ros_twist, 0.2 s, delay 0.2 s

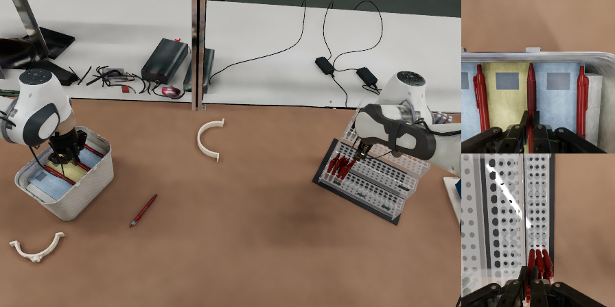R 627 -526 179, 0 -1 -100, -86 52 0, 9. L 615 376 134, 0 0 -100, 84 -55 0, 9. Camera -10 -6 1097, 57 -9 -82, -3 -100 9

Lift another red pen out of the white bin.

right_twist: {linear: {x: 0.000, y: 0.000, z: 0.000}, angular: {x: 0.00, y: 0.00, z: 0.00}}
right_gripper: {position: 0.000}
left_twist: {linear: {x: 0.000, y: 0.000, z: 0.000}, angular: {x: 0.00, y: 0.00, z: 0.00}}
left_gripper: {position: 0.000}
